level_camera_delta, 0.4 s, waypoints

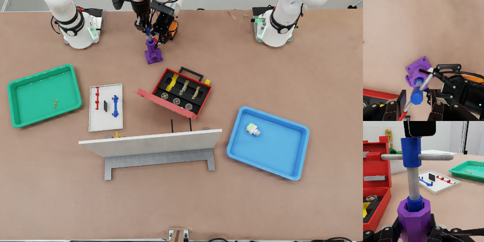R -162 953 738, -47 29 -83, -87 0 49, 45. L -172 826 739, -1 100 3, 26 -2 96, 42. Camera 1043, -1 94 33, 100 1 0

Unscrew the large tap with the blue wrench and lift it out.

R500500500500500500460 L508501498497568500501
